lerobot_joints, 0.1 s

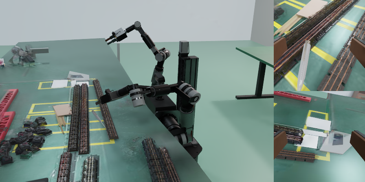R joints 99 103 47 56 40 85 -35, 417 -416 352, 88 -1 -47, 7 -99 15, 74. L joints 102 -70 -72 -66 -43 -83 -98, 564 440 156, 51 -69 -52, -82 -57 -4, 74. Torso joints 0. Base. Camera 726 2120 835, -20 -92 -34, -98 22 0
{"right_j1.pos": 98.8, "right_j2.pos": 102.9, "right_j3.pos": 47.0, "right_j4.pos": 55.6, "right_j5.pos": 39.8, "right_j6.pos": 85.3, "right_j7.pos": -34.6, "right_grip.pos": 100, "left_j1.pos": 102.3, "left_j2.pos": -69.9, "left_j3.pos": -71.5, "left_j4.pos": -66.2, "left_j5.pos": -42.9, "left_j6.pos": -82.5, "left_j7.pos": -97.8, "left_grip.pos": 100, "t1.pos": 0.2, "forward.pos": 0.0, "left.pos": 0.0, "turn_left.pos": 0.0}

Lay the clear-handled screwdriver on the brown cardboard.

{"right_j1.pos": 98.8, "right_j2.pos": 102.9, "right_j3.pos": 47.0, "right_j4.pos": 55.6, "right_j5.pos": 39.9, "right_j6.pos": 85.3, "right_j7.pos": -34.6, "right_grip.pos": 100, "left_j1.pos": 106.0, "left_j2.pos": -65.1, "left_j3.pos": -70.9, "left_j4.pos": -69.2, "left_j5.pos": -48.5, "left_j6.pos": -84.3, "left_j7.pos": -88.4, "left_grip.pos": 100, "t1.pos": 0.2, "forward.pos": -0.2, "left.pos": 0.1, "turn_left.pos": 0.0}
